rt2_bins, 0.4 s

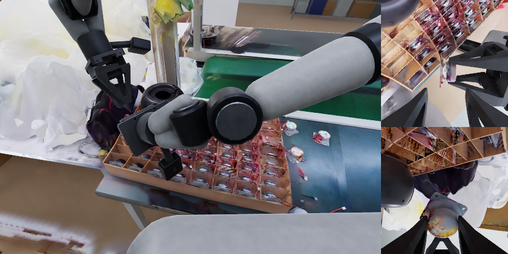R 359 180 161, 64 54 -55, -64 76 0, 33. L 397 208 205, -41 -36 -84, -63 -55 55, 41. Base. Camera 62 60 459, 70 0 -72, -1 -100 -1

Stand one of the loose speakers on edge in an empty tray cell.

0 128 128 128 128 128 128 192 105 118 97 128 135 129 135 128 128 128
